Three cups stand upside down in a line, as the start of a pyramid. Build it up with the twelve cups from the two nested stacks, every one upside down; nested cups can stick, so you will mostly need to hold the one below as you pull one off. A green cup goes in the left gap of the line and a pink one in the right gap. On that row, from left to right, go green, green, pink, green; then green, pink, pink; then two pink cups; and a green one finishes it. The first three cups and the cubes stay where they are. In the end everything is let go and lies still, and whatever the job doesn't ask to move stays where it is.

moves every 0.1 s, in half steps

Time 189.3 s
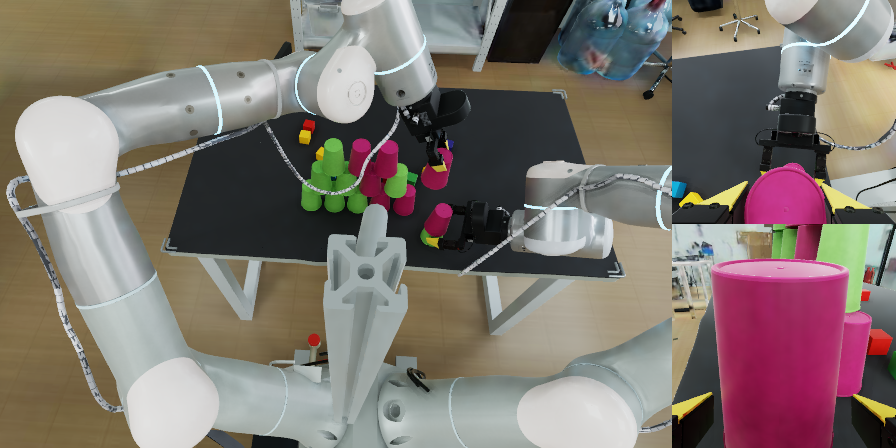C559 R560728382413538530532498595084e658602308 L554664386551585484475497403046e413595336

R496560496496500494500 L447472544
R498536498 L445472544498496500500
R498512498 L439474542
L445474546
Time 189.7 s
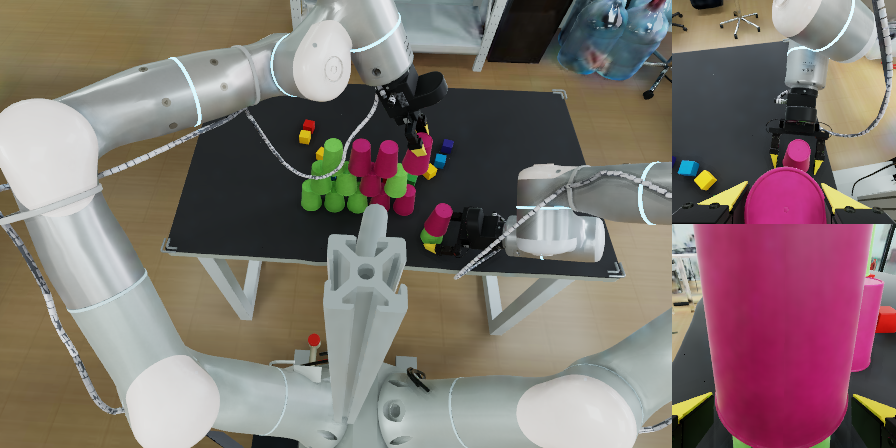C559 R560734382414541530532499595084e655604313 L543659392550585483475496403046e407595335

L443476546
L439476544498498498500
L443478542
L445484544
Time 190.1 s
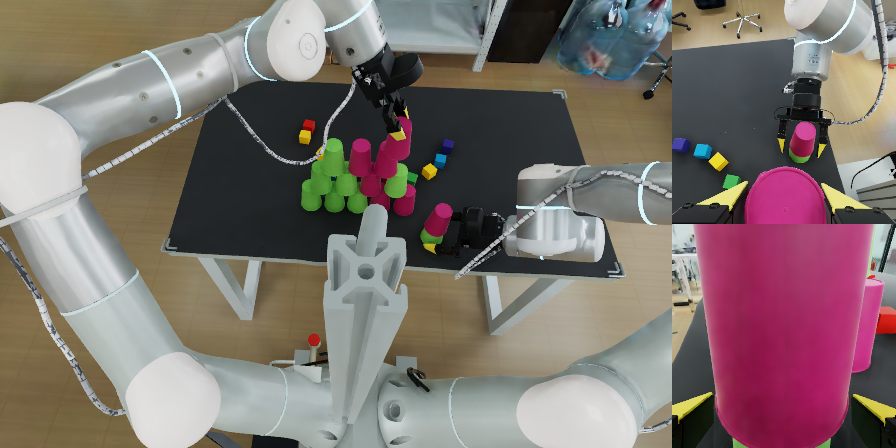C559 R560734382414541529532499595084e655604313 L533655399551584483476495403046e402595333

L450492538
L456496533
L464496529
L477498518498498500500
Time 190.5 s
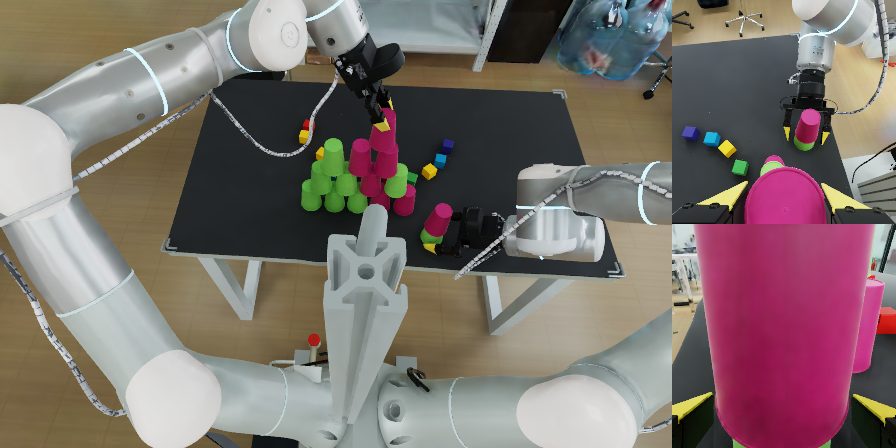C559 R560734382414541529532499595084e655604313 L526654404551584483476495403046e399595332

L487508513
L491516509
L490520507
L492520505
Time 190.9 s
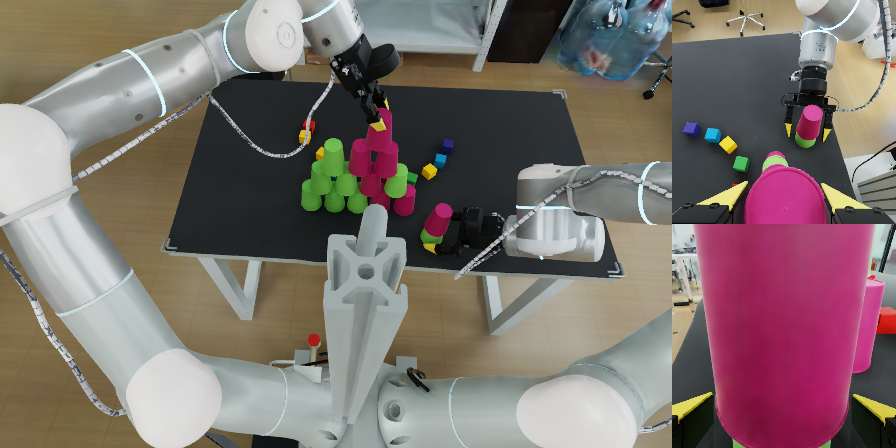C559 R560734382414541529532499595084e655604313 L524656405551584483477494403046e398596333

L494516504
L494516504
L494516502
L494516502
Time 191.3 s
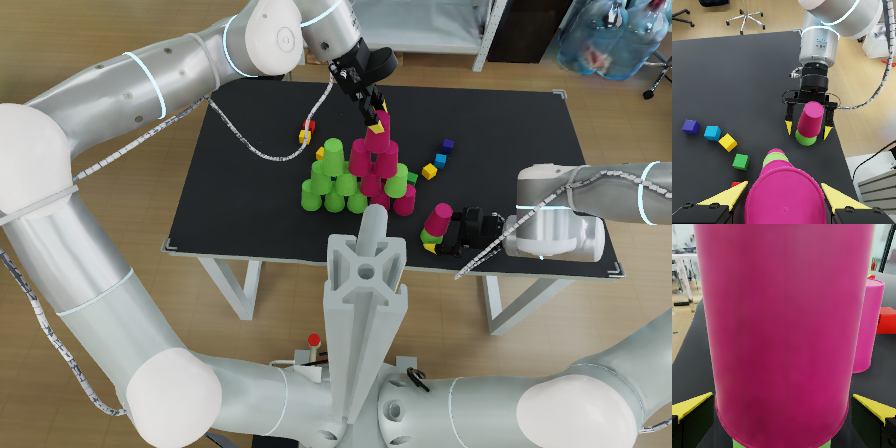C559 R560734382414541529532499595084e655604313 L523658406551584483477494403046e398596333

L494512504
L496508502
L496506502
L498504502
L498504502
L498504502
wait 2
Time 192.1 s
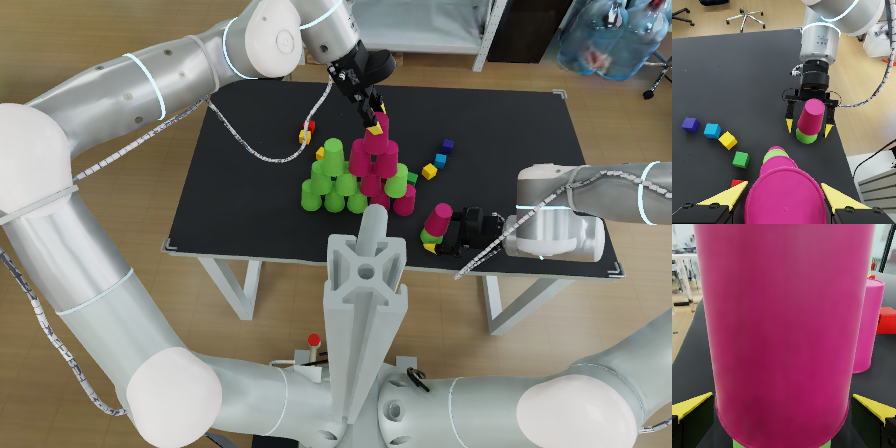C559 R560734382413541529532499595084e655604313 L523660406551584483477494403046e398597333

hold
hold
R498500500500500500486 L500500500500500500518
R498500500500500500486 L500500500500500500518
R498500500500500500469 L500474500500500500511
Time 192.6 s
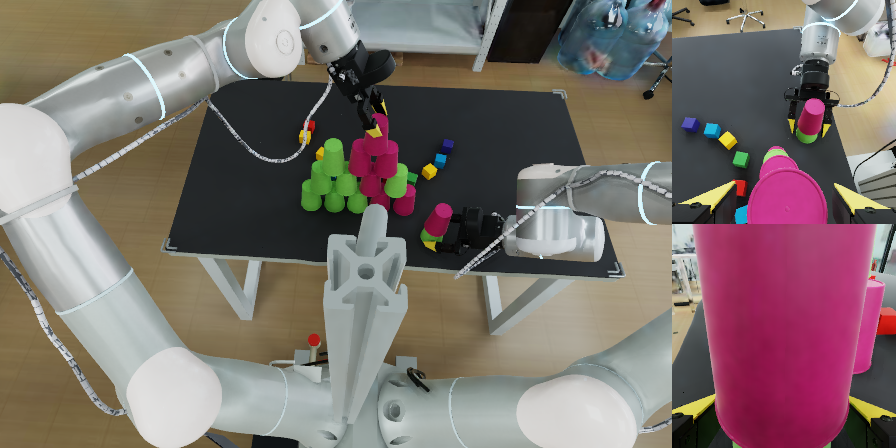C559 R560734382413541529532499595066e655604313 L523660406551584482477494403063e398596333

R498500500500500500476 L500450500
R498500500500500500488 L508434501504500504500
R500500500500500500494 L516434497506500506500
R500500500500500500494 L537476485507502510509
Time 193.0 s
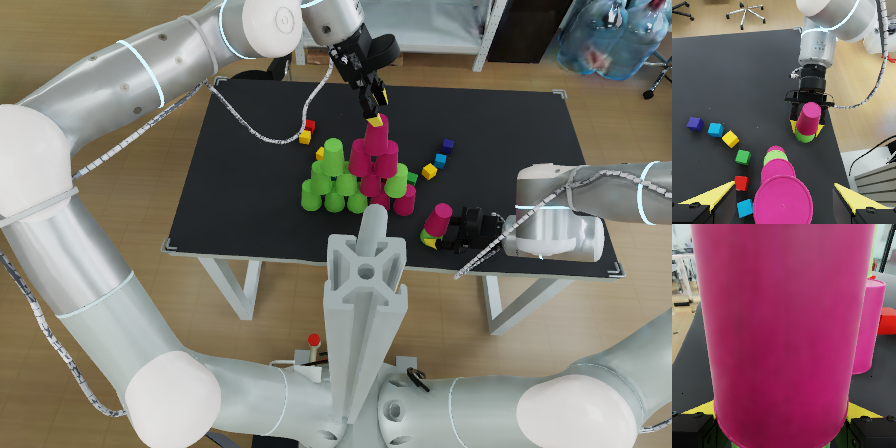C559 R560734382413541529532499595054e655604313 L523651406548587484478494403065e400595332

R500500500500500500494 L552518472507502512509
R500500500500500500504 L548536469503504512505
L544544467503504512500
L546550471505502514500
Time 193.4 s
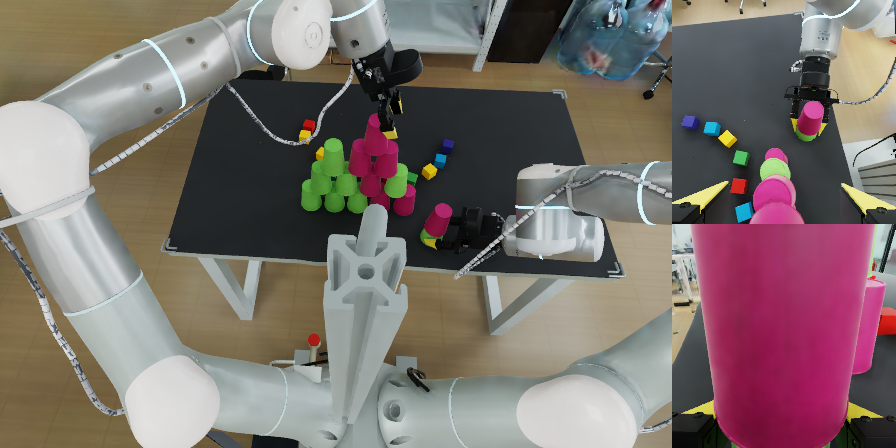C559 R560734382413541529532499595054e655604313 L531657402540591487478496403072e407594333

L546552467503504514500
L548554463503504514500
L548556467505502516500
L544552467503502516500
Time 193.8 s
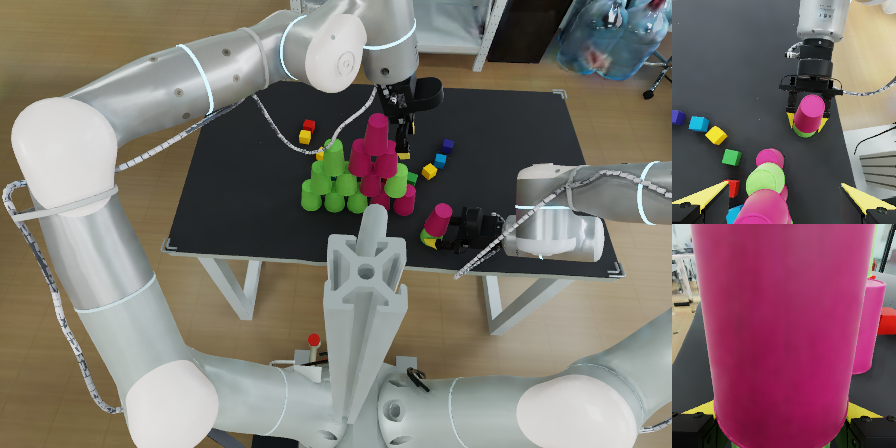C559 R560734382413541529532499595054e655604313 L539667396531595490478497403072e415593335

L548552467503504514500
L548554471505504514500
L544552471505502514500
L546552469505502514500
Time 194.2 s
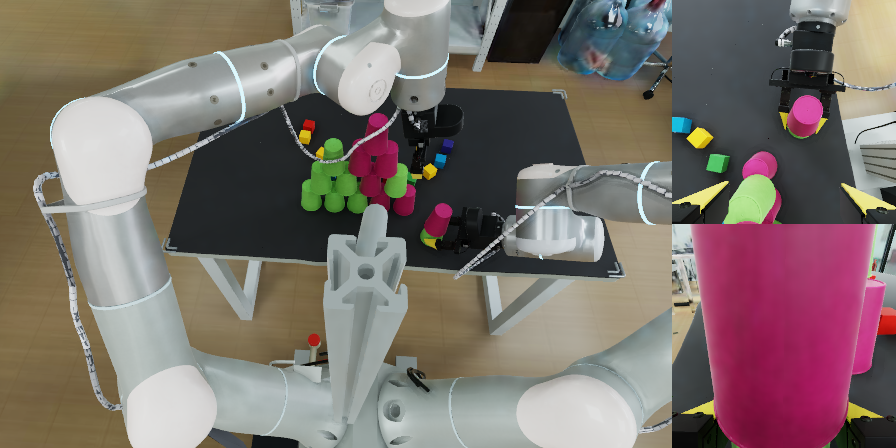C559 R560734382413541529532499595054e655604313 L546677391522597493478498403072e425594337

L548552471505502516500
L546550471503504514500
L548554469505504514500
L544554471505502514500
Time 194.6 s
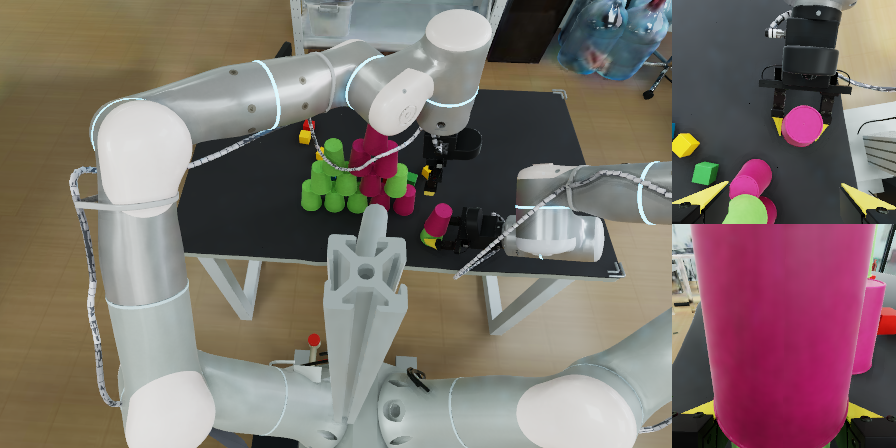C559 R560734382413541529532499595054e655604313 L554687387512599496477499403072e436595337

L542550471503502514500
L529532480503502510500
L525526486503502508500
L521522488502500506500
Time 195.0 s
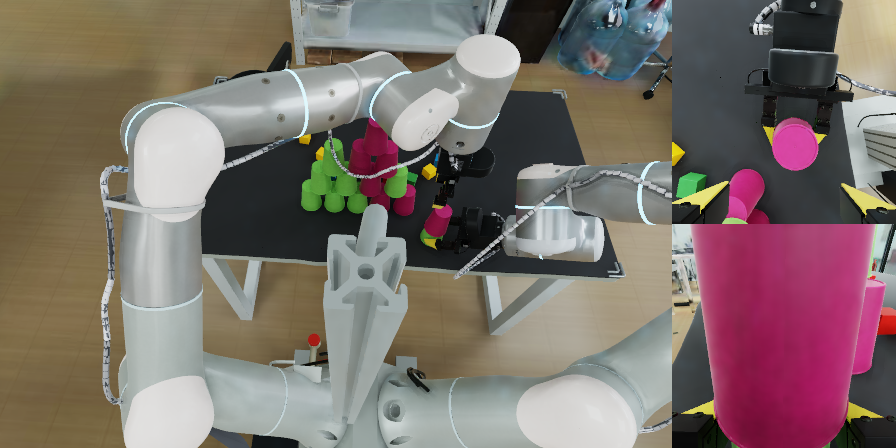C559 R560734382413541529532499595054e655604313 L559693383506600498477499403072e445597337

L521522488502500506500
L517520489
L515514491502502504500
L512512493
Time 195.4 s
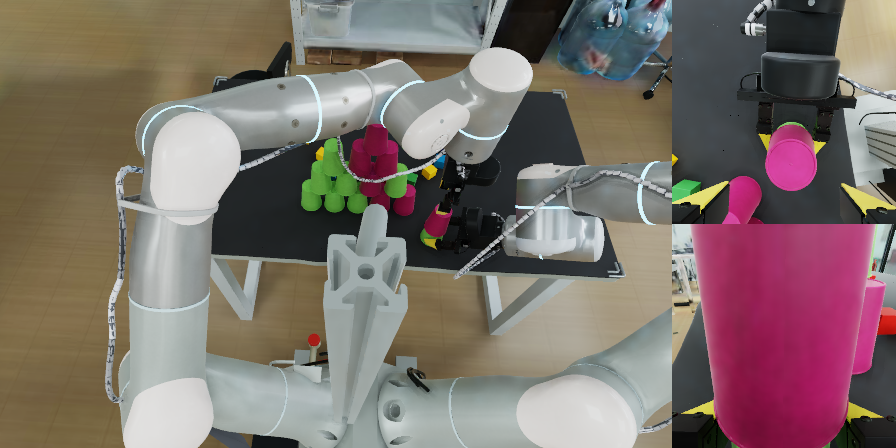C559 R560734382413541529532499595054e655604313 L562697381503600499476500403072e450598337

L512510493500500504500
L510508495
L512508495
L510508495502500502500
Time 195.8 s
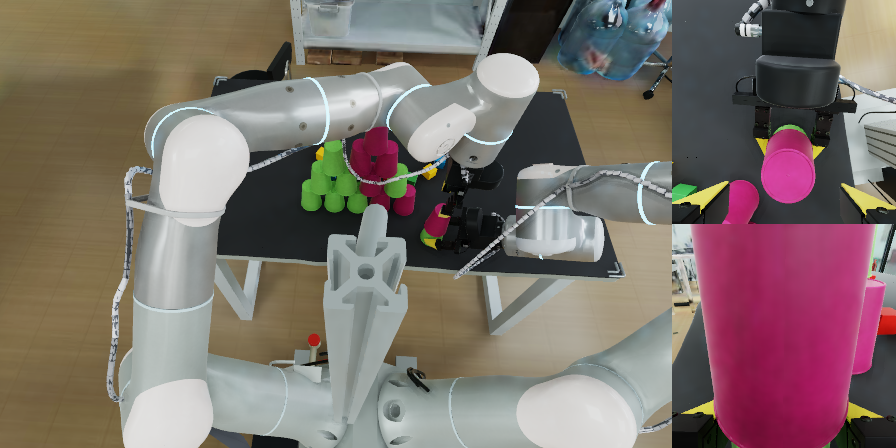C559 R560734382413541529532499595054e655604313 L563699381502600499476499403072e452598337

L508506495
L508502495
L504500498
hold
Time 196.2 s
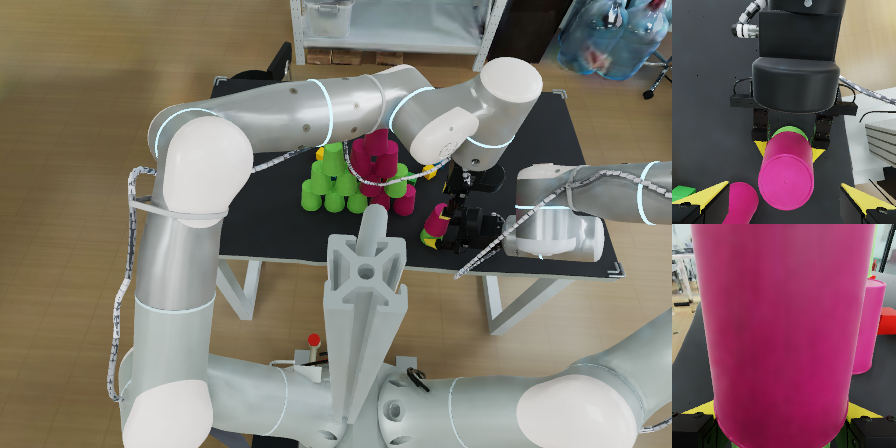C559 R560734382413541529532499595054e655604313 L564700380501600500476500403072e453599337

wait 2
L504512500
L504528500
L502550498
L498568496
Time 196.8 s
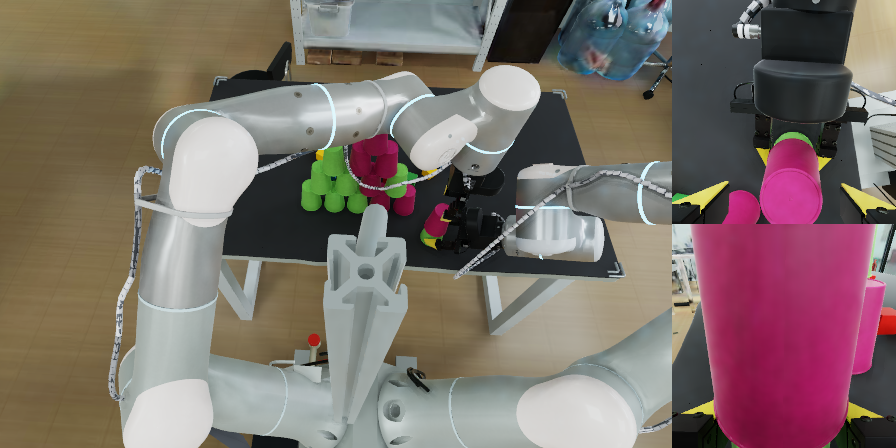C559 R560734382413541529532499595054e655604313 L565705381502600501476501403072e454600338

L496554494
L494534494
L498510498498500502468
L498502498498500502468
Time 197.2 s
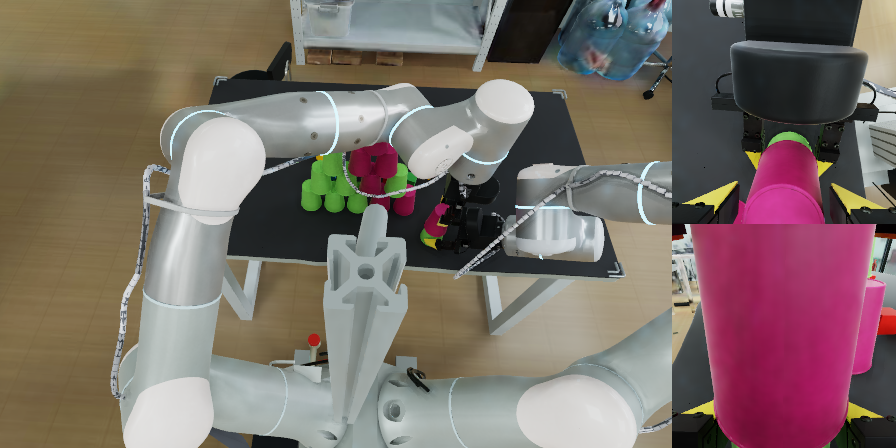C559 R560734382413541529532499595054e655604313 L565710380500600500476500403059e456602340

L500500500500500500481
L502498500500500500494
L502486500500500500494
L500476500500500500494
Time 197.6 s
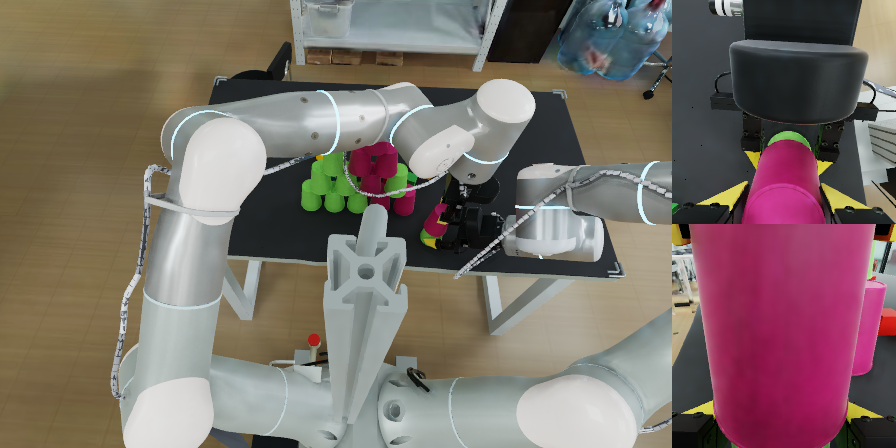C559 R559734382413540529532499595054e655604313 L564710380499600500476499403046e456602339

L502442500500500500504
L504410502
L510428503
L510464503
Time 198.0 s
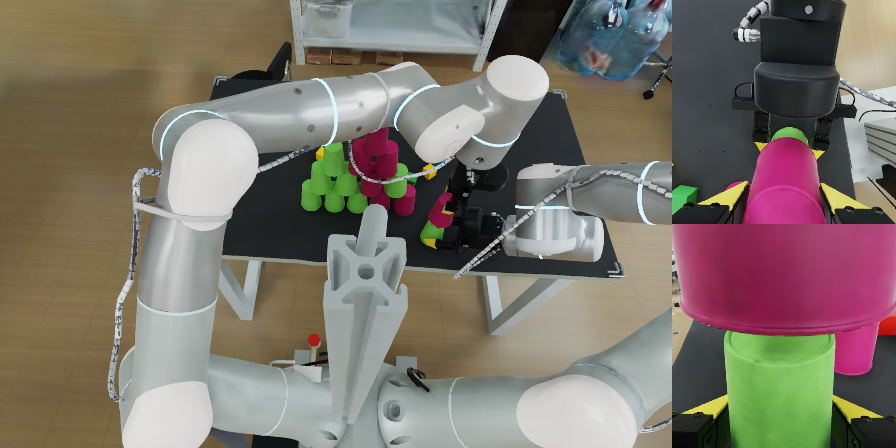C559 R559734382413540529532499595054e655604313 L565698380500600500476500403046e455599336

L500494500
hold
hold
L496474500
L492448503
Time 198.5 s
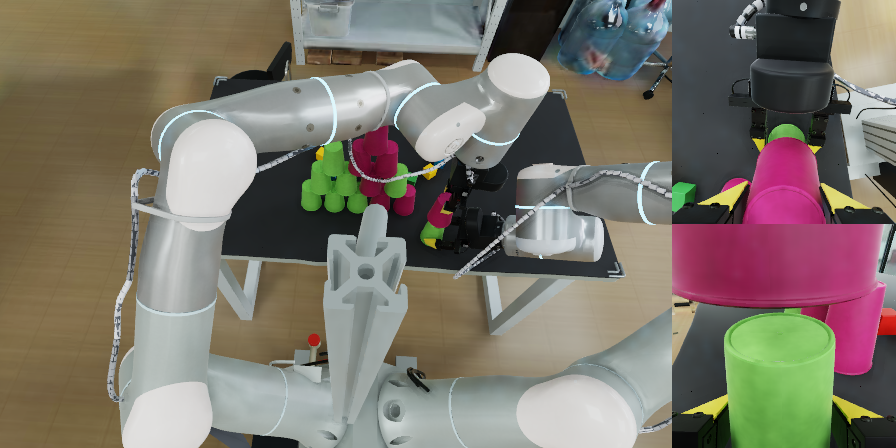C559 R560734382413540529532499595054e655604313 L563696379498600499476498403046e454598335

L495410508
L495388510
L497380512
L497380512
